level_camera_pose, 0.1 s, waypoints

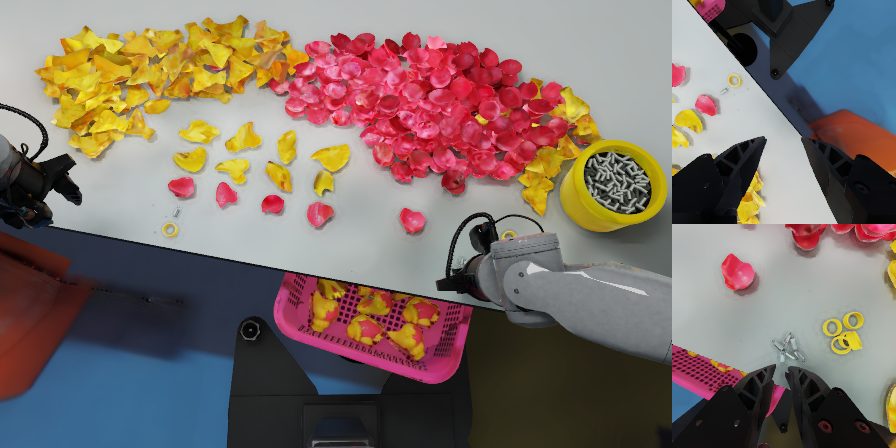R 218 809 167, -3 98 21, 99 0 16, 18. L -453 721 266, 0 100 0, -77 -1 -63, 43. Camera 853, -1 95 32, 100 1 0
R554702292497598521599500516018 L387680316500600500423499437043

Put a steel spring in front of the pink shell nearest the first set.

R554708293496598520599501516017 L387680316500600500423500436042
